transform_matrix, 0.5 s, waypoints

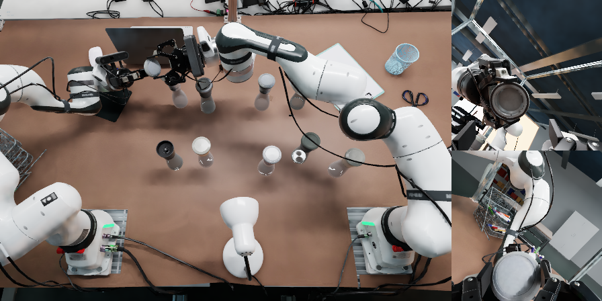R 506 278 283, -20 98 -9, 76 21 61, 64. L 505 319 247, -27 -79 55, -63 58 51, 89. Camera -44 18 1044, 32 2 -95, -1 -100 -2
right matrix: -0.617 0.762 -0.198 0.506 -0.052 0.211 0.976 0.278 0.785 0.613 -0.090 0.283; gripper: 0.064
left matrix: 0.724 -0.633 -0.274 0.505 0.207 0.579 -0.789 0.319 0.658 0.514 0.550 0.247; gripper: 0.089

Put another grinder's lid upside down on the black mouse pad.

right matrix: -0.624 0.747 -0.229 0.494 -0.103 0.212 0.972 0.282 0.774 0.630 -0.055 0.296; gripper: 0.023
left matrix: 0.746 -0.609 -0.270 0.506 0.216 0.605 -0.766 0.321 0.630 0.513 0.583 0.271
